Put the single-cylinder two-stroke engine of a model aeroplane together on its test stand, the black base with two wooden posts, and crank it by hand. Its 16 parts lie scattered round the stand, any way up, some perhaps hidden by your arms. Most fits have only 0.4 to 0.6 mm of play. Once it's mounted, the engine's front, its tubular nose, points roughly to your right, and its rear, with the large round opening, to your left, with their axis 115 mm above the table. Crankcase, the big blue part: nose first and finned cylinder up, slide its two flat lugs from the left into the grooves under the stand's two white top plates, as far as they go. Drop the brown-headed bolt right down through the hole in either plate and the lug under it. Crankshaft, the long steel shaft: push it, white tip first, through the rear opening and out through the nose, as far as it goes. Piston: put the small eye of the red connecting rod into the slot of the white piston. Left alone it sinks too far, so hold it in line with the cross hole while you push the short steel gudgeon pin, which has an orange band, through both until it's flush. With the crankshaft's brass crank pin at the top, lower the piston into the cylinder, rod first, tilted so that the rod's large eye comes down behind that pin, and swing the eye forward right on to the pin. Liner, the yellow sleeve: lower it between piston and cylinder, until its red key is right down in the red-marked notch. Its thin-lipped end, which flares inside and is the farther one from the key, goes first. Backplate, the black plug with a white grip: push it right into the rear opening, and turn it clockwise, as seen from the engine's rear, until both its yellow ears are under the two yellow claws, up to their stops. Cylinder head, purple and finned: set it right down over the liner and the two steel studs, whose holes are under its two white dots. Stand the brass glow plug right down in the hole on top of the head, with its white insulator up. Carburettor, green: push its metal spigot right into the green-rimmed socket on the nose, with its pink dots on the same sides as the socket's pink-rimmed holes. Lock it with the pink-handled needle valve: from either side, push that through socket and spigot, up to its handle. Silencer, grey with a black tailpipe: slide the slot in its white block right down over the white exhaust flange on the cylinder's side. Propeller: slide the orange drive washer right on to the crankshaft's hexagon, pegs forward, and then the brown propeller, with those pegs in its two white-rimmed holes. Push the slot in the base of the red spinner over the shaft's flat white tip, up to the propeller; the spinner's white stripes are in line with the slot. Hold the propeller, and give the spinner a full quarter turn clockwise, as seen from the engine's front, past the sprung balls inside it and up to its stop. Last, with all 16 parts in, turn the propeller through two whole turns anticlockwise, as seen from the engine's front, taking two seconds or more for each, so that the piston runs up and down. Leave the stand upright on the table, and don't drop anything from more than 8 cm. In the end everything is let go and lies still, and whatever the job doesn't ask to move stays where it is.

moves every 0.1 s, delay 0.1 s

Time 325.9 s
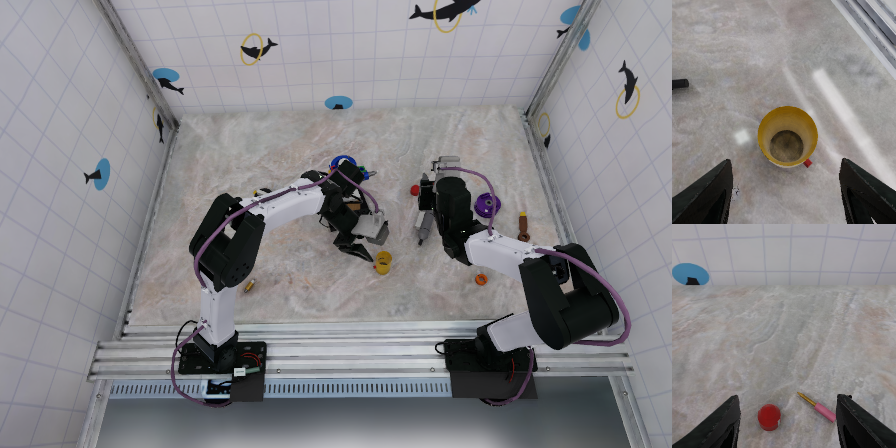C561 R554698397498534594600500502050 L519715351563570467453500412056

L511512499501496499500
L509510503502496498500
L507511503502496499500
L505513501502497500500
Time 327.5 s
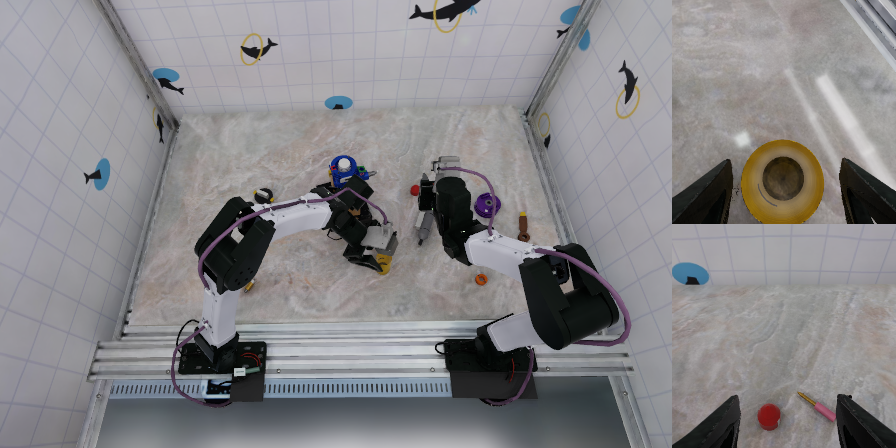C561 R554698397499535594600499502050 L524721348565569469457500410056

hold
hold
hold
L500500499499500500493
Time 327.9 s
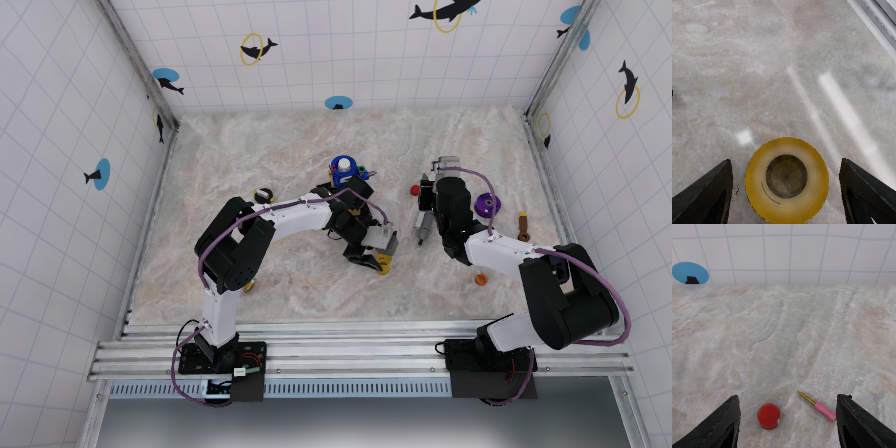C561 R554698397499535594600499502050 L524722348565570470457501410056

L500500499499500500493
L500500499499500500486
L500500499499501500486
L500500499499501500486
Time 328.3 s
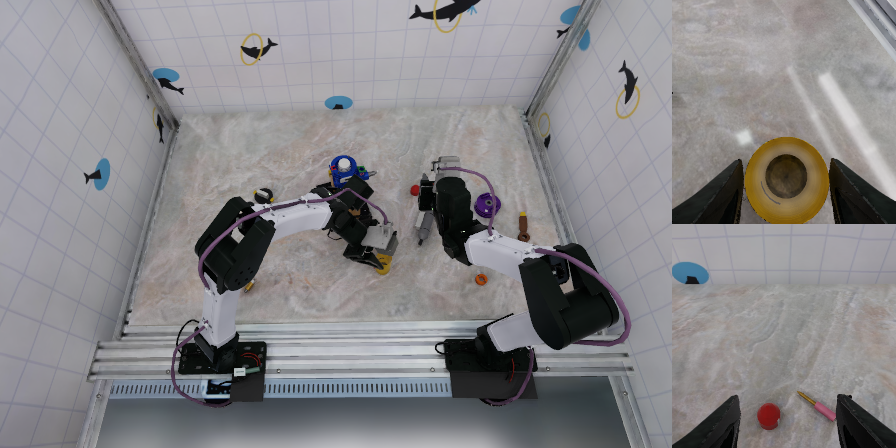C561 R554698397499535594600499502050 L524722348565570470457501410042

L500499500499501500486
L500499500499501500493
L500499500499500500493
L501499500500500500493
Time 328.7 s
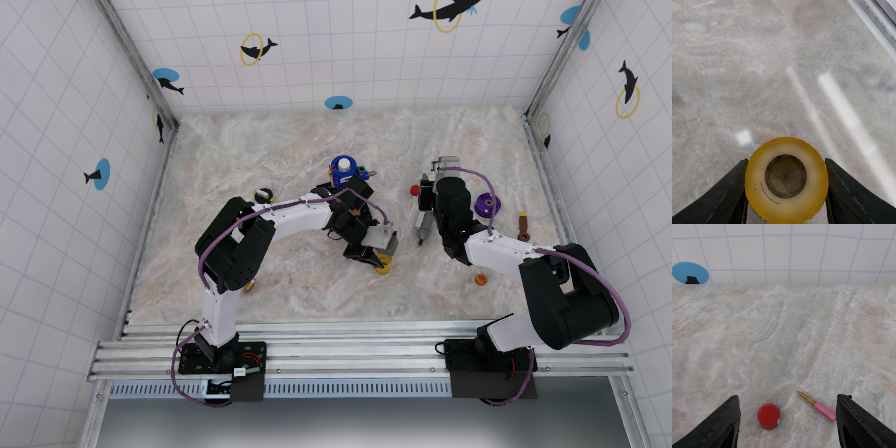C561 R554698397499535594600499502050 L524722348565570470457501410039

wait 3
L496490498498499503490
L491480496495498505490
L490466506495495506490
L490455517496492505490
